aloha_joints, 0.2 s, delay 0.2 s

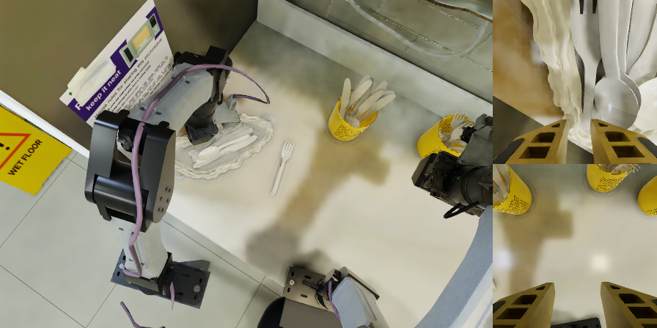R joints -22 72 78 -77 -4 -10, 219 -316 228, 31 -12 -94, -38 -93 -1, 38. L joints -1 116 82 -65 -12 49, 338 153 37, -9 23 -97, -88 -47 -2, 18. Camera 63 12 760, 28 1 -96, 9 -100 1
[-0.026, 2.023, 1.439, -1.131, -0.204, 0.855, 0.19, -0.383, 1.257, 1.366, -1.350, -0.071, -0.167, 0.41]

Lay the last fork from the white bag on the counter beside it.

[-0.033, 2.002, 1.491, -1.121, -0.146, 0.862, 0.18, -0.383, 1.257, 1.366, -1.350, -0.071, -0.167, 0.41]
